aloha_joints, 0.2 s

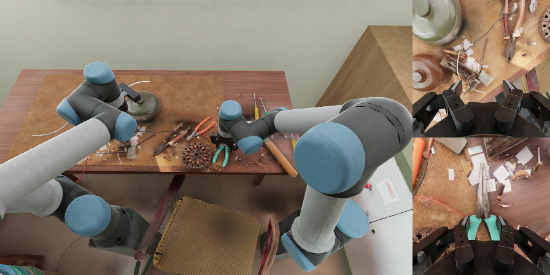R joints -150 -71 124 -143 -90 50, 340 -44 18, 0 0 -100, -34 -94 0, 45. L joints -209 -107 131 -115 -90 12, 357 357 172, 0 0 -100, -65 -76 0, 70. Camera -153 37 960, 50 0 -86, 1 -100 0
[-3.641, -1.863, 2.295, -2.003, -1.573, 0.207, 0.82, -2.614, -1.242, 2.168, -2.495, -1.568, 0.880, 0.53]

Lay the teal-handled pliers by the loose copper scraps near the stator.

[-3.641, -1.863, 2.295, -2.003, -1.573, 0.207, 0.82, -2.614, -1.251, 2.166, -2.483, -1.568, 0.880, 0.76]
